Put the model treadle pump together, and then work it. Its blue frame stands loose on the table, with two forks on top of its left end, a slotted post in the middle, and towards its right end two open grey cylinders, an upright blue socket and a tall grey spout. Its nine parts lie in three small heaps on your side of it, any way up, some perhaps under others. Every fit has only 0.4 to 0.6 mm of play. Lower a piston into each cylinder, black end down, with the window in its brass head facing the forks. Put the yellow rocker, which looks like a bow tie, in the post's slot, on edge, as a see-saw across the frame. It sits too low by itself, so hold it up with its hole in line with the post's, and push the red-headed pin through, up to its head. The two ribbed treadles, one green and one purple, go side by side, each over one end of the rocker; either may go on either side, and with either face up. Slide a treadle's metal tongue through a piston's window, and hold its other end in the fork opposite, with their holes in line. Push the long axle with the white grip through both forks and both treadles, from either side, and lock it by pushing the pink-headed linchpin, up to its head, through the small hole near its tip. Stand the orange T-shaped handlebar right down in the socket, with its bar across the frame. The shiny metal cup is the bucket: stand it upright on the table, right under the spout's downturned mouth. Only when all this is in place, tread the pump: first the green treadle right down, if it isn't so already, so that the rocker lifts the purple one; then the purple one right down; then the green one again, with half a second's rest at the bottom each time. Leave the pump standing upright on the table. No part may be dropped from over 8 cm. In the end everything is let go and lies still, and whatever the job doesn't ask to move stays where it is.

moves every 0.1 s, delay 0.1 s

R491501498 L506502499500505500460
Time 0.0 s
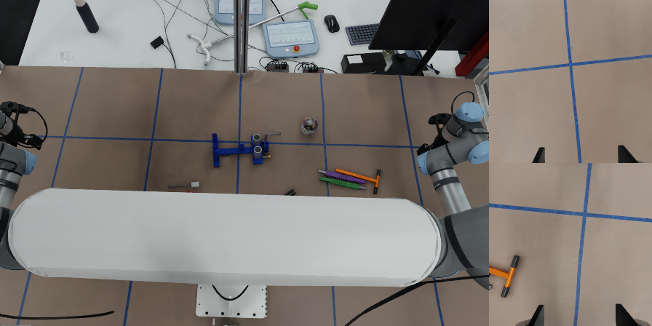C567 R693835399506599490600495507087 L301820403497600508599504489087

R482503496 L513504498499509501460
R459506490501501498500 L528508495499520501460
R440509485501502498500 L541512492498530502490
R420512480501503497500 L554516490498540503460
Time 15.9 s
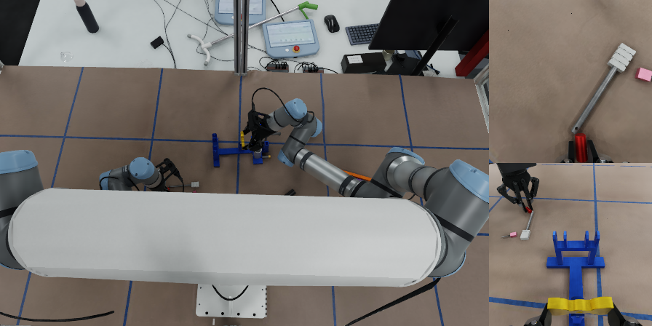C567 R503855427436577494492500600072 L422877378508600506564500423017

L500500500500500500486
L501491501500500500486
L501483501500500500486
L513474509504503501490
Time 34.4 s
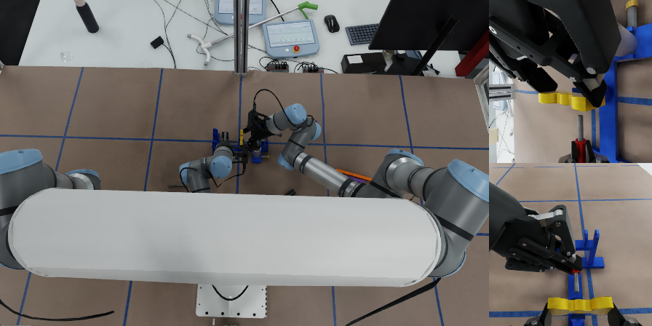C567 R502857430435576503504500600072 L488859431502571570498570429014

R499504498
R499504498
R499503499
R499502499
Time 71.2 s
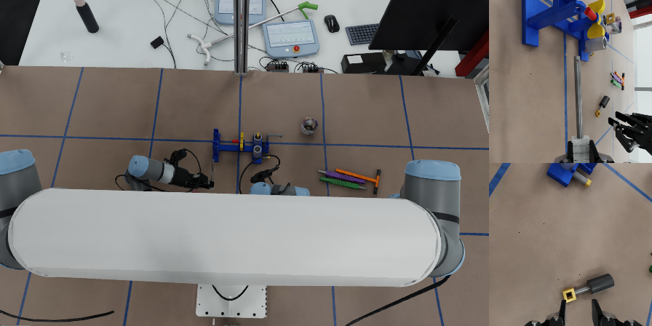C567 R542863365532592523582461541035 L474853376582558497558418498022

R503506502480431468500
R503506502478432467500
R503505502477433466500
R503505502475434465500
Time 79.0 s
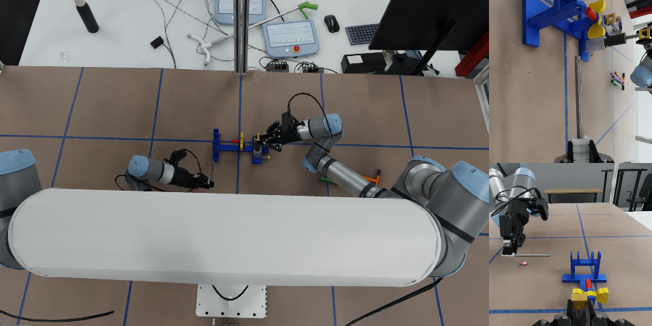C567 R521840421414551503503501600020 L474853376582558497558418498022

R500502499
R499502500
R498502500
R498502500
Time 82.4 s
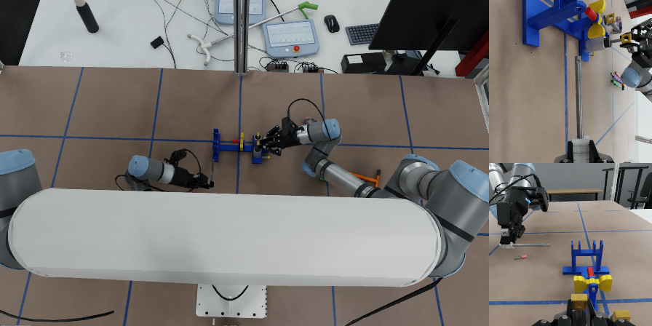C567 R521849421413550502503501600020 L474853376582558497558418498022

R500511500
R500512500
R500512500
R500512500
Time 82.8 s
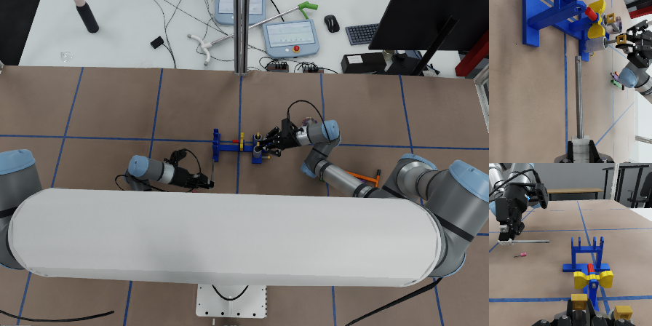C567 R521852421413550502503501600020 L474853376582558497558418498022

R500512500
R501512500
R501511500
R501511500
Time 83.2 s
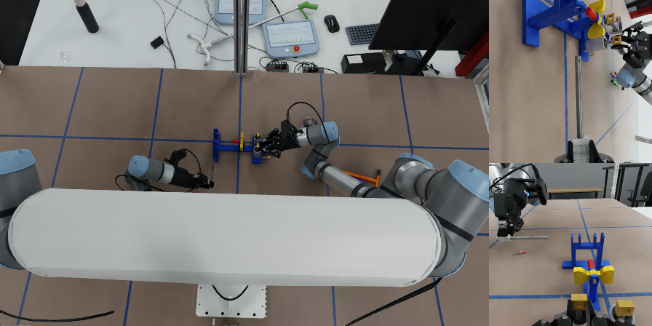C567 R521855421413550502503501600020 L474853376582558497558418498022

R500507500
R500504500
R500502500
hold
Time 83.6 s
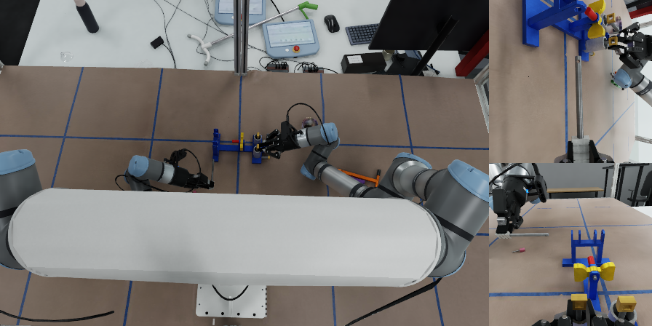C567 R521857421413550502503501600020 L474853376582558497558418498022

hold
hold
R500500500500500500514
R500500500500499500509
R501500500500500500509
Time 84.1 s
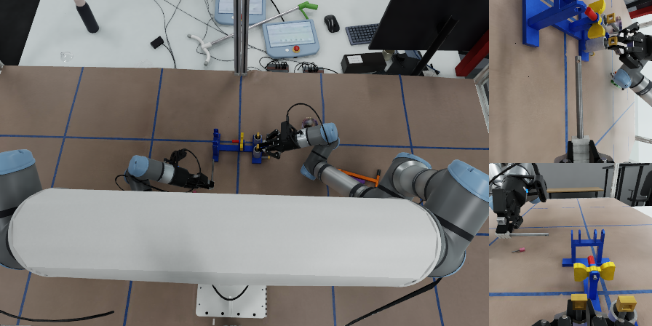C567 R521857421413550502503501600020 L474853376582558497558418498022

R501500500500500500509
R506491500
R510483500
R520476499
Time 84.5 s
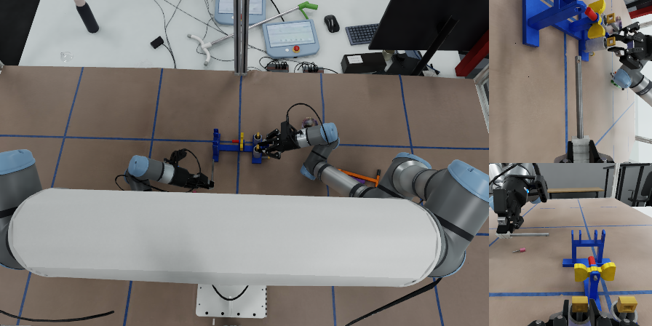C567 R521856421413550502503501600029 L474853376582558497558418498022

R529470500500501499500
R550478494500502496500
R568488489499503494500
R587498484499504491500
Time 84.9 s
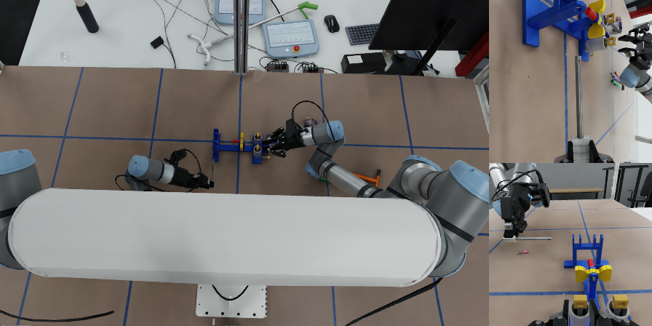C567 R527851420414551502503501600029 L474853376582558497558418498022

R600504480498505490500
R609508478498505489500
R613510477498506489500
R615510476498506489500
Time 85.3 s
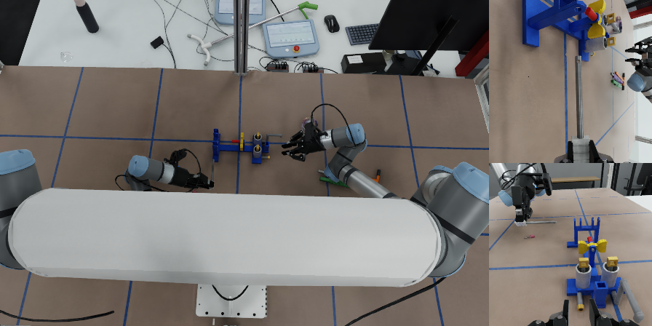C567 R550851415418557504507503600029 L474853376582558497558418498022

R616511475498506489500
R617511475499506488500
R617511475499506488500
R617511475499507488500
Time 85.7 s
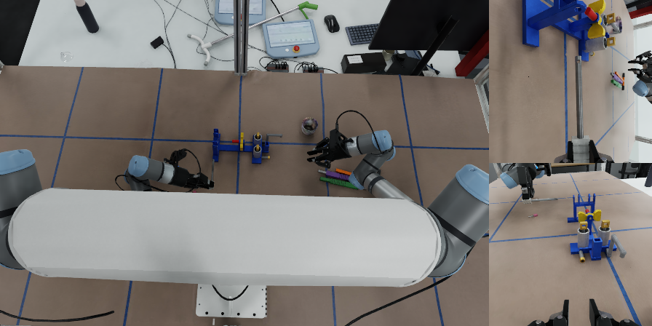C567 R577854409424565507512503599029 L474853376582558497558418498022

R617511475499507489500
R617511474499507489500
R616511474499507489500
R616511474499507489500
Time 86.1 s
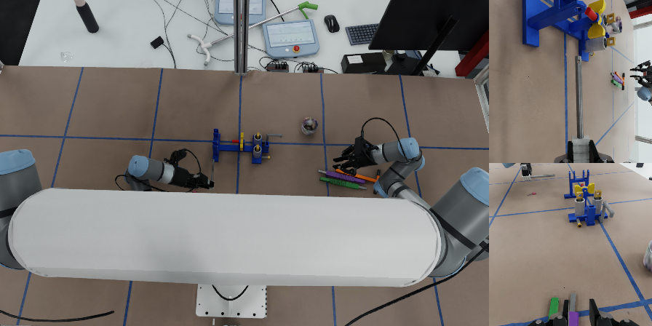C567 R605857402431572510517503598029 L474853376582558497558418498022

R616511474499508489500
R610510475499507489500
R605511476499507490500
R591509479500506491500
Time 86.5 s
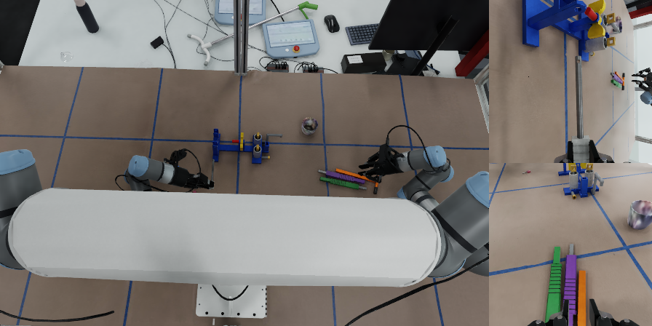C567 R632860396439578513523502597029 L474853376582558497558418498022

R579508482500505493500
R560506486500504495500
R545504490500503496500
R529503493500503497500
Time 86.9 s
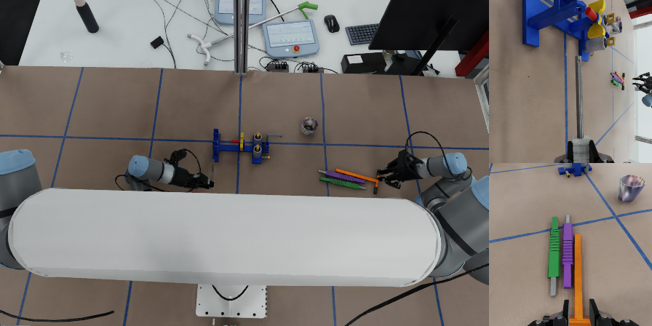C567 R651862391444582515527500596029 L474853376582558497558418498022

R518502496
R511501498
R506501499
R504500499
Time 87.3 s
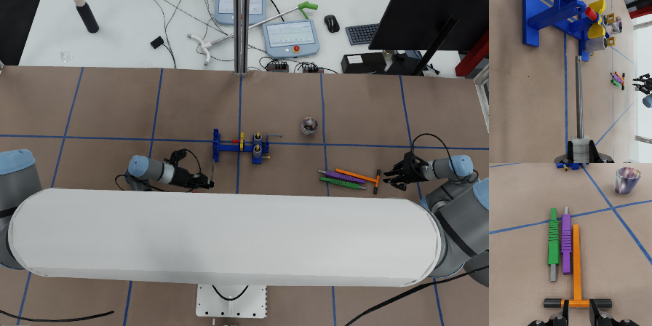C567 R656862390446583516529500596029 L474853376582558497558418498022

R503500499
R502500500
hold
hold
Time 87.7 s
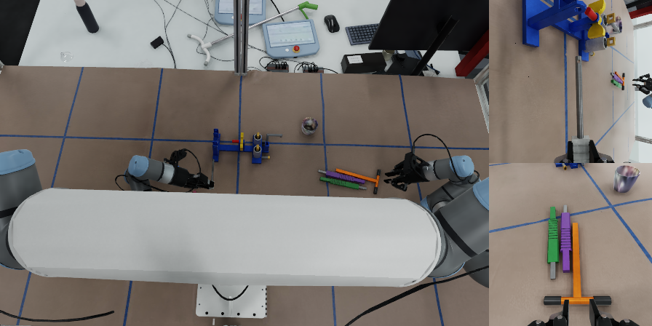C567 R657863389446583517529500596029 L474853376582558497558418498022

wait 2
R490501503500499500495
R480503505500500501495
R461508511500500501495
R443511516
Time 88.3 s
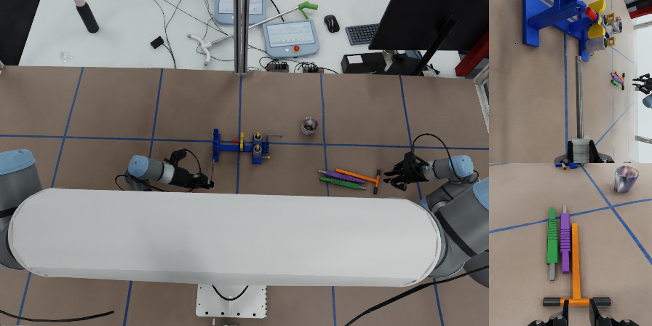C567 R655863390446583517529500596026 L474853376582558497558418498022

R432514519
R426515521
R435519518
R446523514
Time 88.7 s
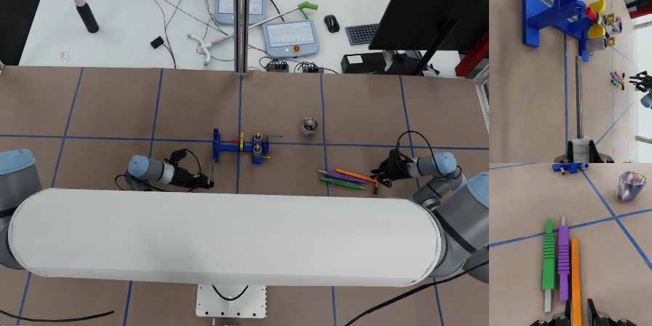C567 R641866395446582517530500595024 L474853376582558497558418498022

R462525509
R474527506
R485524503
R490520502
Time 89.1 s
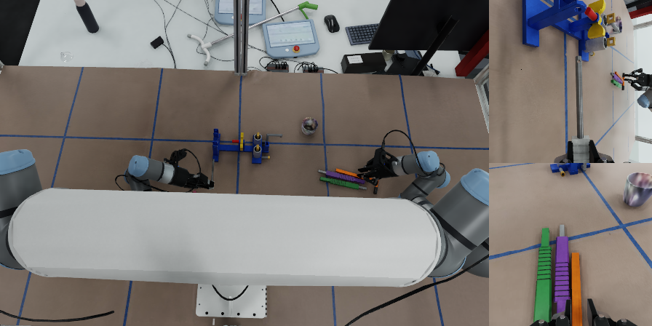C567 R631871398446582517530500596024 L474853376582558497558418498022

R494514501
R496509500
R498507499
R500500500500500500500
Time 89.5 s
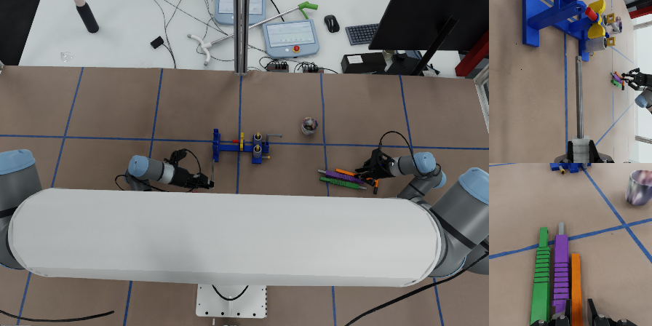C567 R629874398445582517529499596024 L474853376582558497558418498022

hold
R501495499
R501494499
R502494499
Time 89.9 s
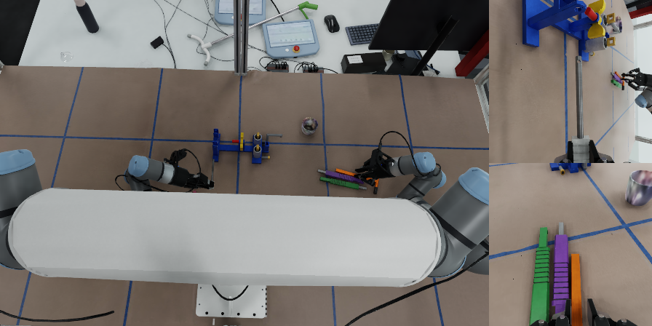C567 R629873399445582517529499596024 L474853376582558497558418498022

R502495499
R501497499
hold
hold
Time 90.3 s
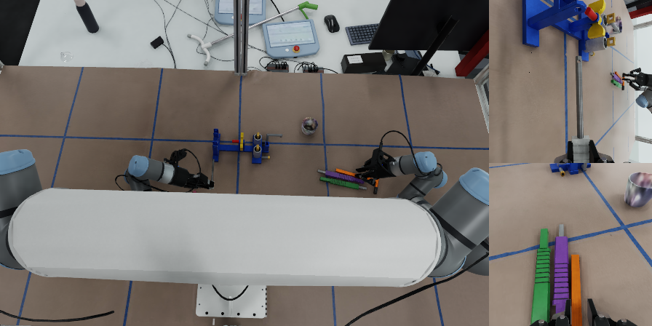C567 R630872398445582517529499596024 L474853376582558497558418498022

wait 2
R507496498500500500506
R514493496500500500506
R527492492499500500506
R538492488499501500506
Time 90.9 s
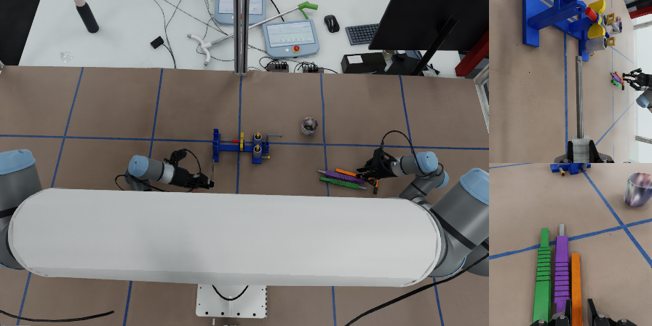C567 R631871398445582517529499596027 L474853376582558497558418498022

R537498488
R534506489
R524512492
R515516495
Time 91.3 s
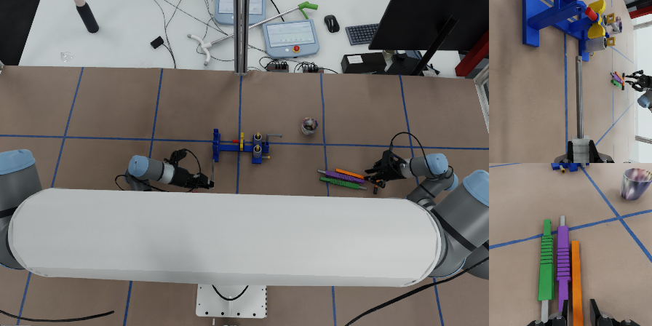C567 R639870395445582517530500595030 L474853376582558497558418498022

R508516497
R503515499
R500511500
R499508500
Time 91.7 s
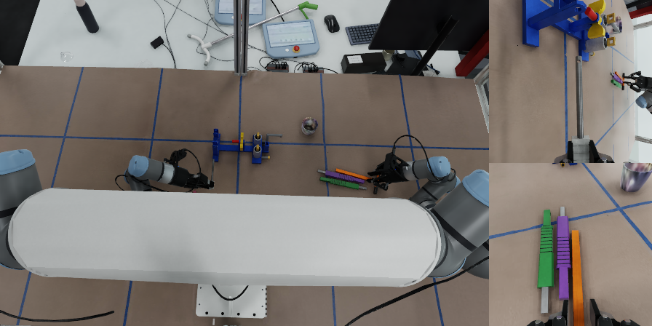C567 R642874394446582517530500595030 L474853376582558497558418498022

R499505500
R499503500
R499502501
R499502501
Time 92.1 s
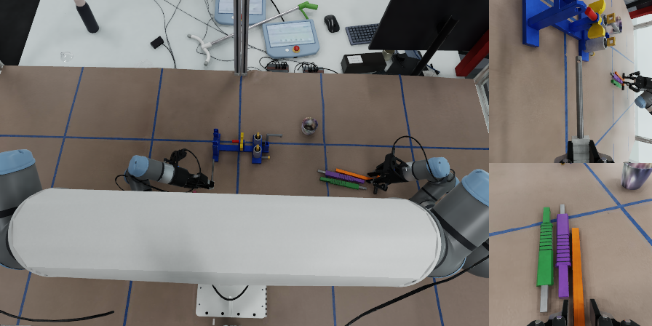C567 R642875394446582517530500595030 L474853376582558497558418498022

hold
hold
hold
hold
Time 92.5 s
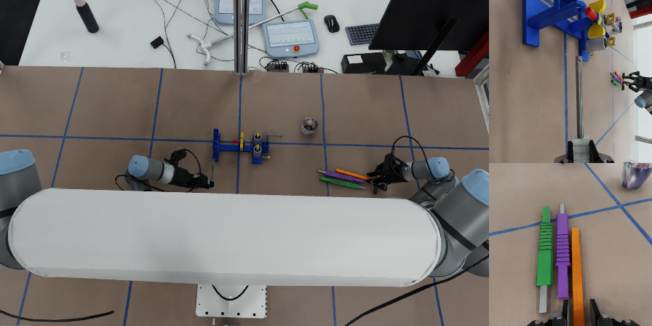C567 R642875394446582517530500595030 L474853376582558497558418498022

hold
hold
R500499500500500500470
R500499500500500500470
R500499500500500500470
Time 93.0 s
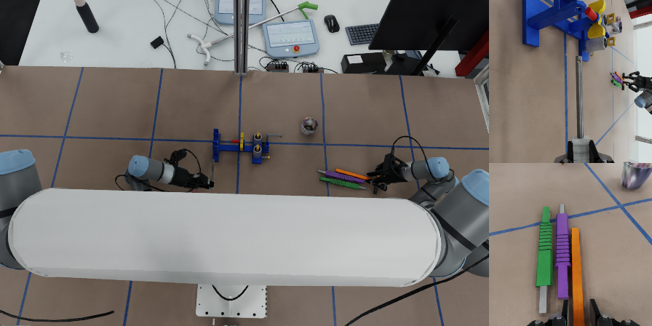C567 R642876394446582517530500595030 L474853376582558497558418498022

hold
R500499499500500500486
R501500499500500500486
R500491499500500499486
R500482500
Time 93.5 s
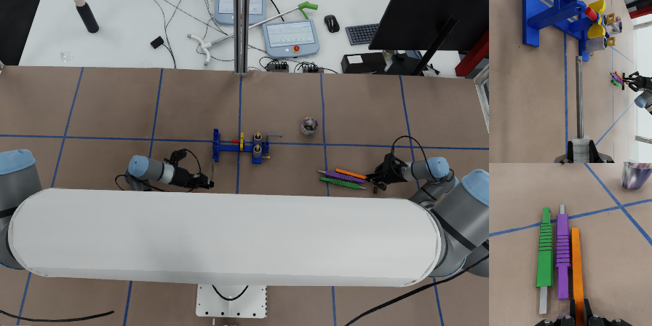C567 R642875394446582517530500595014 L474853376582558497558418498022

R486472504499499494490
R473466508499499489490
R455461513499498482490
R440457517499497476490
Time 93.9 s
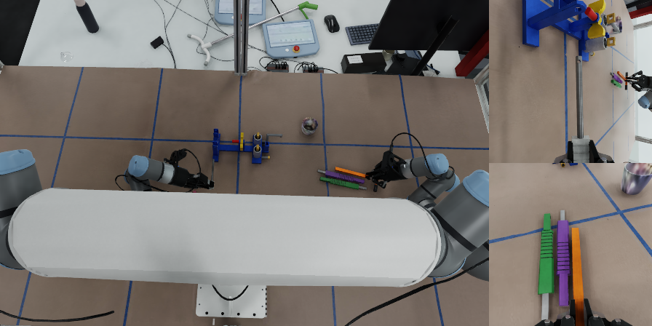C567 R639870395449585516530500595014 L474853376582558497558418498022

R430456519499497471490
R424456519498496469490
R421456519497496467490
R419457519497496467490
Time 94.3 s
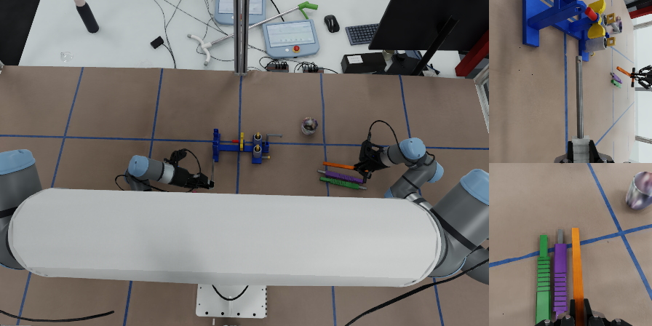C567 R623860401469594514527495596014 L474853376582558497558418498022

R418457519497495466490
R417457519496495466490
R417456519496495466490
R417456519495495466490
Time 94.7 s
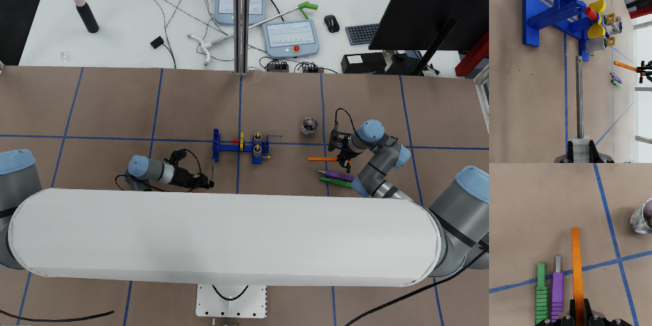C567 R604850407495599510522491597014 L474853376582558497558418498022

R417456519495495467490
R416455519495495467490
R416455520495495467490
R416456520494496466490
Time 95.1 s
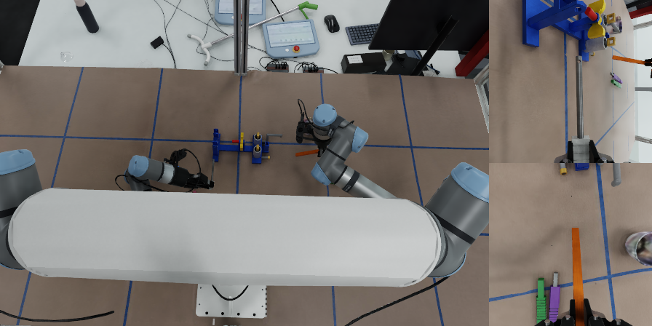C567 R584840413523597506516490598014 L474853376582558497558418498022

R415455521494496466490
R414455521493496466490
R414456521493496467490
R413458521493496467490
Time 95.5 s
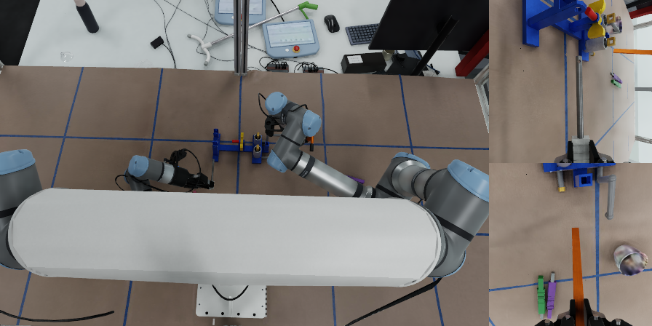C567 R564831419549587502511492599014 L474853376582558497558418498022

R417470520493496469490
R421482519493497470490
R431493516494497474490
R441501513495498478490
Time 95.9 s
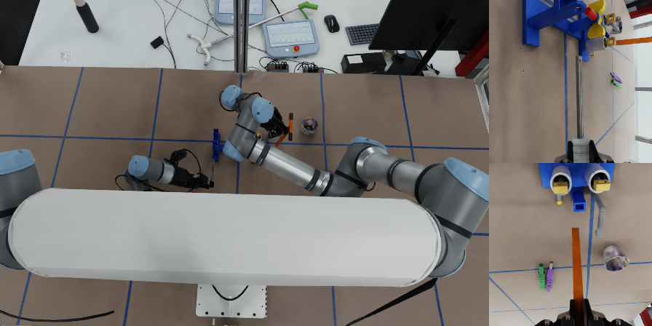C567 R545824425570572498506496600014 L474853376582558497558418498022

R455504509496498483490
R466505507497499488490
R478504504498499492490
R486502502499499495490
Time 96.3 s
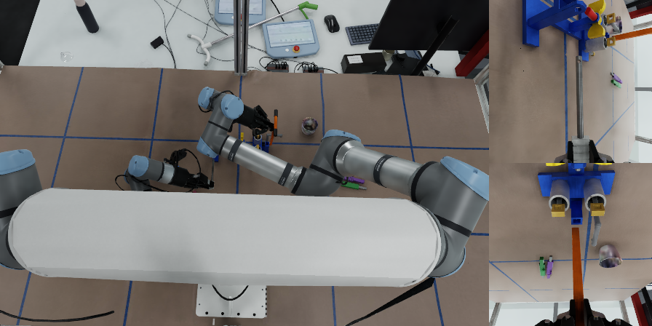C567 R534824428580560496505499600014 L474853376582558497558418498022

R491501501
R494500500
R496500500
R497500499
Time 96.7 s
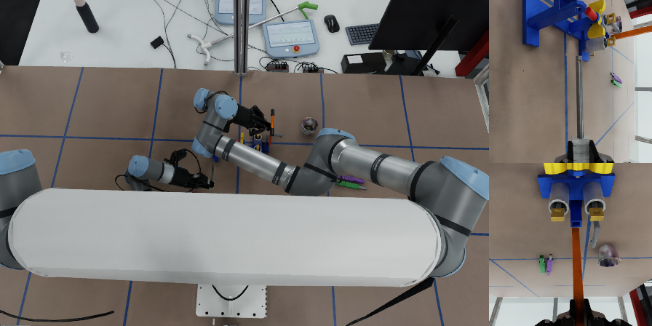C567 R532825428582557496504500600014 L474853376582558497558418498022

R497500499
R498500499
hold
hold
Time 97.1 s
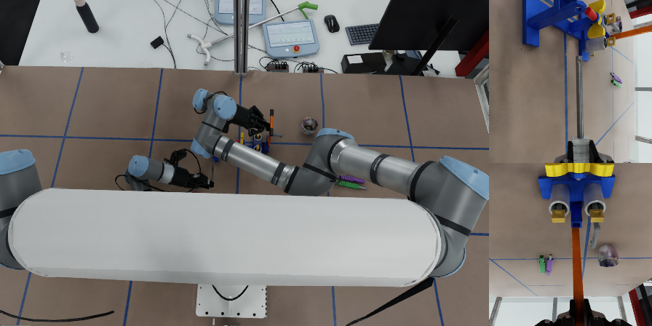C567 R531825428582557497504500600014 L474853376582558497558418498022

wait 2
R499500501
R498500501
R497500501
R496500500
R496501500501500500490
R496501500
